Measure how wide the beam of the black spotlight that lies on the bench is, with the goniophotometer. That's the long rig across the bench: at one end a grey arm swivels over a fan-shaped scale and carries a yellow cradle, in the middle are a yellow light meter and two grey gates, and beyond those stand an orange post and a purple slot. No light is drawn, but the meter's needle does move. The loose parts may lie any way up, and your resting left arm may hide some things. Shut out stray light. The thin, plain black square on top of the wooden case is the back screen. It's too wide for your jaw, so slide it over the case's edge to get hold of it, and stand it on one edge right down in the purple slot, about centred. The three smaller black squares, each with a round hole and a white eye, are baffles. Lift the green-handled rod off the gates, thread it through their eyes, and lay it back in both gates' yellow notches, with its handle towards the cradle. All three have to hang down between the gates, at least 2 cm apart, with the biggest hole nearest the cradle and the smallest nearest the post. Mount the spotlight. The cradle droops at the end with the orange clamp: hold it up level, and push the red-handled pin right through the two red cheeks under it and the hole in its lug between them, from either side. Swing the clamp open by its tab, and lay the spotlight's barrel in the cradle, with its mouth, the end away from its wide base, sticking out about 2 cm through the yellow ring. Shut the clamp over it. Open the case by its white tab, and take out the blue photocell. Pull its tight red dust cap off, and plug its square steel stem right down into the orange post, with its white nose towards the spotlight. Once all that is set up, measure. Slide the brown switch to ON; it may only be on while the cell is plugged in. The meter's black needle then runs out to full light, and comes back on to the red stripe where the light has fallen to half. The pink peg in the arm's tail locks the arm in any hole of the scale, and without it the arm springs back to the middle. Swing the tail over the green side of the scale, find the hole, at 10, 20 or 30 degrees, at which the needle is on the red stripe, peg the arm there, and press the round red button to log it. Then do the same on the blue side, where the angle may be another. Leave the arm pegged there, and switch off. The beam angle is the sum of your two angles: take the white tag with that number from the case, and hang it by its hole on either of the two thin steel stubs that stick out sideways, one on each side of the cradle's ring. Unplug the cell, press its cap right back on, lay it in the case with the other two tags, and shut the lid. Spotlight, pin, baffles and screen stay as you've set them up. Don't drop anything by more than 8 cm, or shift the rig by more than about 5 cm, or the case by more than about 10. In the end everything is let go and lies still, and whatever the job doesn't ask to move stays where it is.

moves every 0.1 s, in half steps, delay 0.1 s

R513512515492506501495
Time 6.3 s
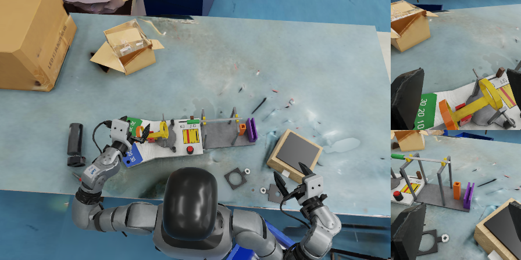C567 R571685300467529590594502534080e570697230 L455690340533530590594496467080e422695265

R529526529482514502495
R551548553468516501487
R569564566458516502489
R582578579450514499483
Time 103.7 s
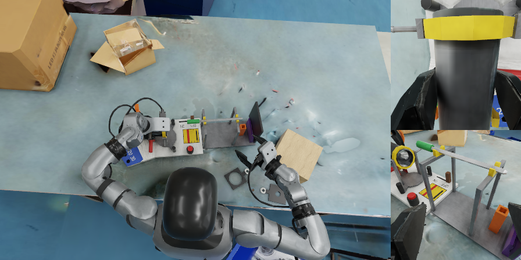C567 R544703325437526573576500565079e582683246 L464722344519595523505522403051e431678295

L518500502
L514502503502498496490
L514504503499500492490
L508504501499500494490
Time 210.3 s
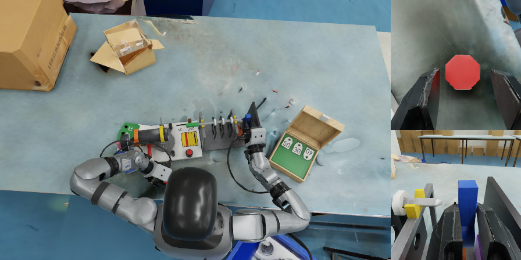C567 R549708351486504599599499514016e578697266 L475742299551582476460499408048e426671288

R502514498
R502512498
R502510498
R502508498
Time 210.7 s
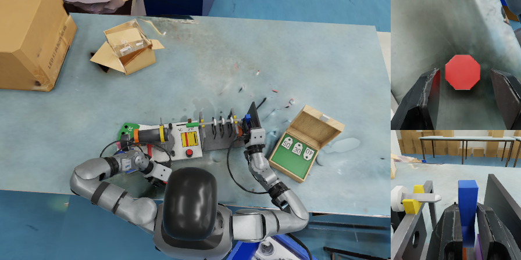C567 R549709352485503599599499515016e578698266 L475742299551582476460499408048e426671288

R502508498
R502508498
R502506498
R502506498
R502506498
R502506498
R502506498
R502506498
R502506498
R502506498
R502506498
R502504498
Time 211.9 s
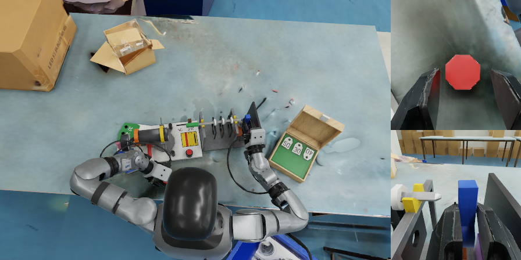C567 R549709351485503599599500515016e578698266 L475742299551583477460499408048e426671288

R502514498
R500522498
R502530498
R502530498
R500520498
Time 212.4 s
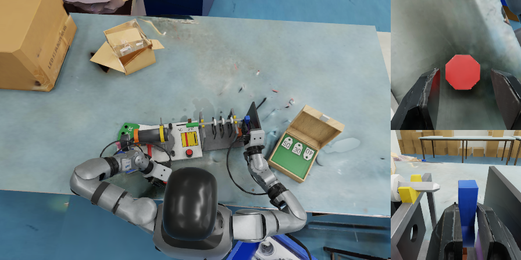C567 R549712351485503599599500515016e577700265 L475742299551583477460499408048e426671288

R502512500
R500510500
R500510500
R500510498
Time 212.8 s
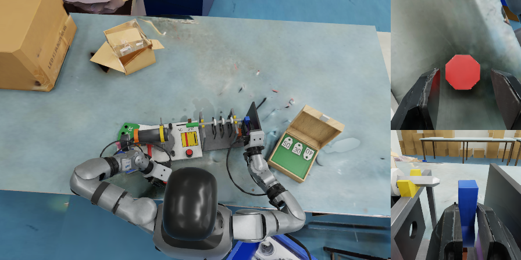C567 R549712351485502599599500515016e576700265 L475742299551583477460499408048e426670287

R500510500
R500510500
R500510498
R500510498
R500510500
R500510500
R500510500
R500510498
R500506498 L489482507
R500504500 L475462512
R500504498498500500514 L475436514495498507500
R500504498498500500509 L483420514489496513500
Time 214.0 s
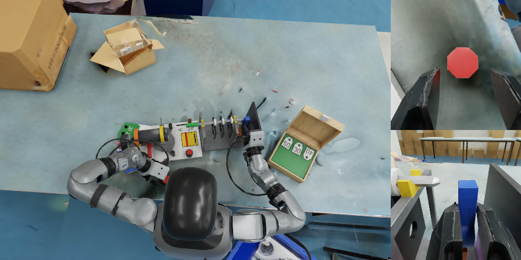C567 R549713351485502599599500515017e576700265 L472736301550583477461499408048e426668285

R500504500498500500506 L504396520484492526500
R500496502 L516382525481488534500
R502494480 L520382546485484530500
R506494455 L516390565488482519500
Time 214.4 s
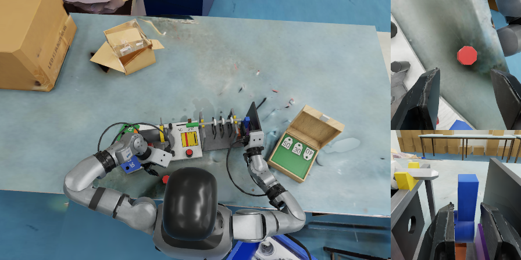C567 R550714350486505599599499514025e577699263 L474717307536589473465486407048e428662285

R506488437 L513406599496476502500
R506480433506500501500 L514414625505474489500e541490552
R498474434508496501500 L518438643510466477500e541508554
R492476434506494501500 L521456655515460470500
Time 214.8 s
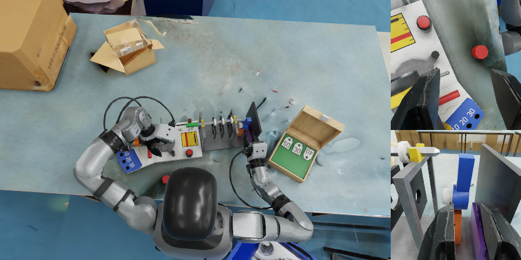C567 R552716337486507599599499514025e580695256 L476704325540588475478483404048e436659295

R460486442496482498495 L527482658515448468500
R431496448487472495495 L533504656513438467500
R399508453477452490491 L547532638507428471500
R385526451466438485493 L548548628504418478500
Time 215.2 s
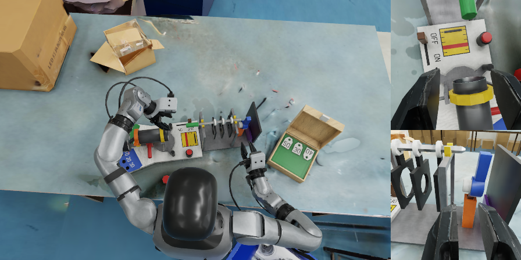C567 R543715328472514595596496528017e582689253 L483708350557582495508489401048e446665305

R379530457464430481492 L552562600497414486500
R382534461462430482495 L552570583493412491500
R379540471460436478495 L548564556491422495500
R377546478457444472500 L544560540492432497500
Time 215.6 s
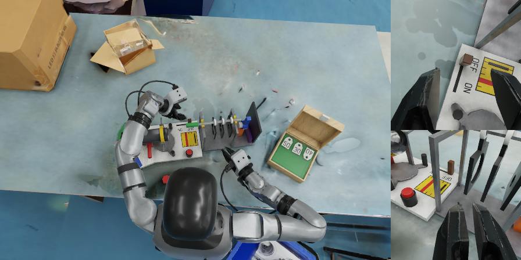C567 R522718324440534572575492566006e581686263 L494724363557580520552484416048e457674311

R388552485457470472500 L523538530494448501500
R405552489459494472500 L518528522496460500500
R425550497462520476500 L506506520500476500500
R440546504464536477500 L501496512502488498500
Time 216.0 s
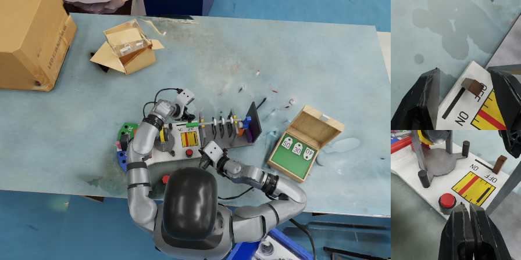C567 R502723325439555558567497574003e573695281 L499731366549582530571482431048e462678312

R464536505472536483500 L497490510502494498500
R478524506481530488500 L499490506
R496514504489518491500 L499492506
R496504500494508497500 L501490506
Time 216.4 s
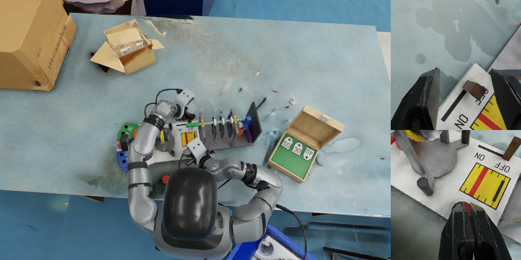C567 R496727326455566560580500560003e562701290 L498731366549582531572482433048e463679312

L499492506
R494496499 L501492506
R492496499 L501490506
R492494499 L499490506
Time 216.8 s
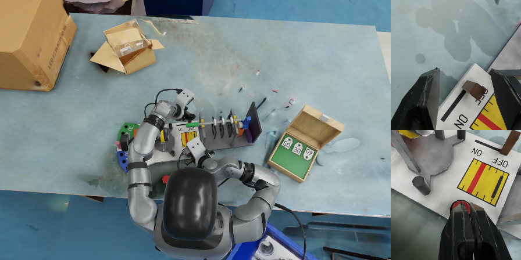C567 R497728327457567560581499558003e561701291 L498731366549582531572482433048e463679312

R492494499 L499490506
R492494497 L499490506
R492494499 L499490506
R492494497 L499490506
R492494497 L499490506
R492494497 L499490506
R492494497 L499490506
R492494497 L503506506
R494496499 L507522505504498498500
R496498498 L501522508506502503500
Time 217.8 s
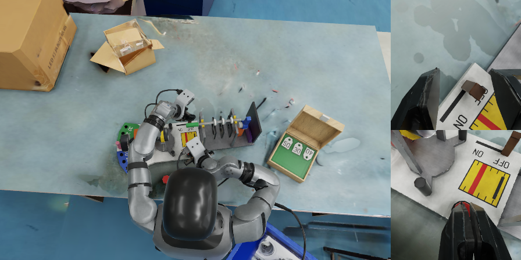C567 R496727327456567560581500559003e560701291 L499734366549582530572481433048e463680312

L493512511509506507500
L479498510512514521500
L463492508515520533500
L456488504514526539500
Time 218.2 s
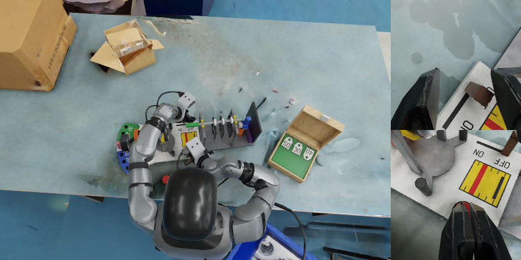C567 R496727327456567560581500559003e560701291 L498735366545584530567490427048e464681312

L450490505510528541500
L444492505508526539500
L442492507506526540500
L450492507505522534500
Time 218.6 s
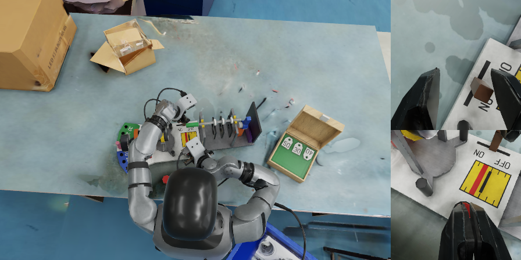C567 R496727327456567560581500559003e560701291 L491735365532591526553505415049e464678312

L457492508505518530500
L467490511504508520500
L475490512505502512500
L481490514505498506500
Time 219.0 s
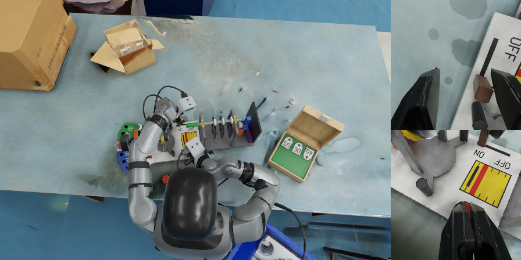C567 R496727327456567560581500559003e560701291 L488735364525594523544510411049e464676312

L483490514506496503500
L483490514506496503500
L483490514506496503500
L485490513504496504500
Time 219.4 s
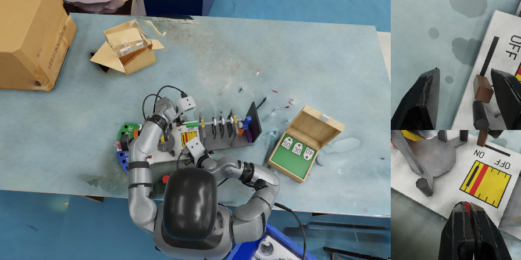C567 R496727327456567560581500559003e560701291 L488735364525594523543510410049e464676312

L485490513504496504500
L485490513504496504500
L485492511507496505500
L485492511505496506500
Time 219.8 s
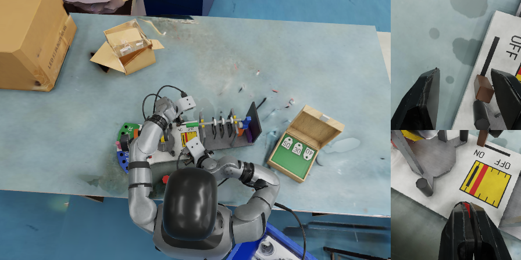C567 R496727327456567560581500559003e560701291 L488735364525594523543510410049e465676312

L487492511504496504500
L483492512504494504500
L485492511504496504500
L485492511504496504500
